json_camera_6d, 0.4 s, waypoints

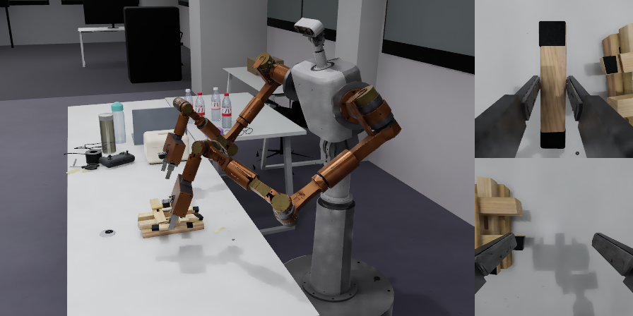R -298 58 2010, -33 92 22, -32 -33 89, 84. L -223 220 1633, -35 90 28, -15 -34 93, 27. Base. Camera 891, 0 -94 -34
{"right": {"position": [-0.298, 0.058, 2.010], "rotation": [-0.888, -0.229, -0.398, -0.316, -0.325, 0.891], "gripper": 0.084}, "left": {"position": [-0.223, 0.220, 1.633], "rotation": [-0.926, -0.280, -0.255, -0.151, -0.343, 0.927], "gripper": 0.027}, "base": [0.000, 0.000, 0.000]}

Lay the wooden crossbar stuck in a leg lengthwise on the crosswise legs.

{"right": {"position": [-0.298, 0.058, 2.009], "rotation": [-0.888, -0.229, -0.399, -0.316, -0.325, 0.891], "gripper": 0.084}, "left": {"position": [-0.240, 0.188, 1.731], "rotation": [-0.904, -0.237, -0.356, -0.269, -0.331, 0.904], "gripper": 0.016}, "base": [0.000, 0.000, 0.000]}
